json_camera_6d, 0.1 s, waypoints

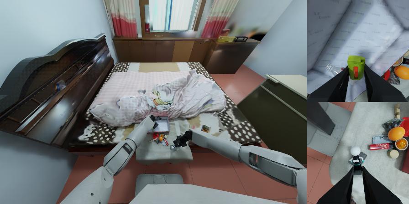R 230 429 854, -42 72 54, -40 -69 61, 21. L 14 280 994, 16 55 82, 64 57 -51, 35. Base. Camera 991, -1 -66 -75
{"right": {"position": [0.230, 0.429, 0.854], "rotation": [-0.813, -0.041, -0.580, -0.398, -0.688, 0.606], "gripper": 0.021}, "left": {"position": [0.014, 0.280, 0.994], "rotation": [0.748, -0.611, 0.259, 0.644, 0.573, -0.507], "gripper": 0.035}, "base": [0.000, 0.000, 0.000]}

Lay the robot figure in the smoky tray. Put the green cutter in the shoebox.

{"right": {"position": [0.231, 0.429, 0.854], "rotation": [-0.813, -0.033, -0.582, -0.409, -0.680, 0.609], "gripper": 0.016}, "left": {"position": [0.005, 0.292, 1.005], "rotation": [0.745, -0.603, 0.283, 0.651, 0.567, -0.505], "gripper": 0.029}, "base": [0.000, 0.000, 0.000]}
